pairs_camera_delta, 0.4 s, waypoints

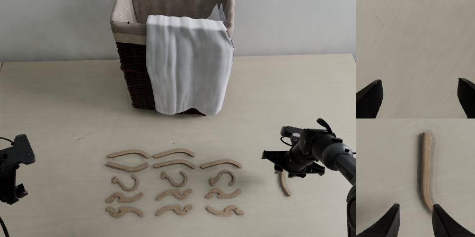R 315 156 819, 0 50 87, 95 26 -15, 33. L -431 166 738, -2 46 89, 54 75 -38, 80. Camera 855, 1 -48 -88

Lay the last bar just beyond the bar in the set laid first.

R: position x=+13 y=+0 z=-4 rotation rx=+1.1 ry=-3.4 rz=-5.2 grip=+1 | L: position x=+0 y=+0 z=+0 rotation rx=+0.0 ry=+0.0 rz=+0.1 grip=+1
